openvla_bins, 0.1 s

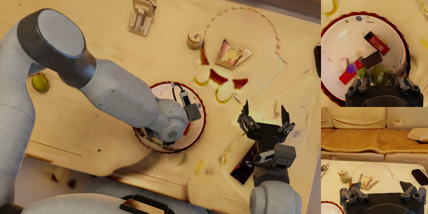R 267 -8 1026, 12 -71 69, 99 16 -1, 90. L 14 80 1222, 1 18 98, 35 92 -17, 42. Camera 1266, 0 -18 -98

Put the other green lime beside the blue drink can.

128 128 128 128 128 128 255 128 127 124 128 128 128 0
